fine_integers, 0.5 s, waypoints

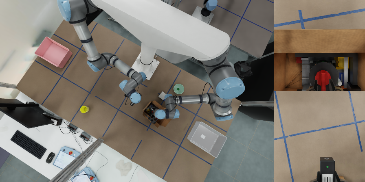R 407 120 236, 0 0 -100, -98 20 0, 31. L 416 357 111, 0 1 -100, -18 -98 -1, 28. Camera 445 151 1362, -10 -6 -99, -50 87 0
40735,12016,23614,19804,-24381,68,3060,41553,35733,11140,-31226,2842,41,2841

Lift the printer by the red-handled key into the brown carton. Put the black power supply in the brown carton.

41049,18165,22790,19747,-24433,60,1756,40170,38831,20733,-31398,4533,-551,2842
